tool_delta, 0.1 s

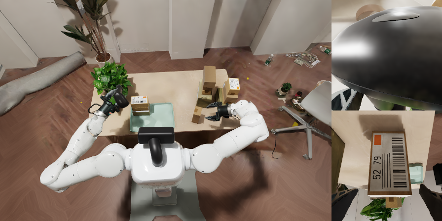R 276 1114 616, -79 57 23, -28 0 -96, 81. L -310 911 643, 53 -10 84, 49 84 -20, 49. Camera 1256, -1 87 49, 100 2 0

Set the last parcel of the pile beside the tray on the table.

R500501505499500500501 L500500500500500500456
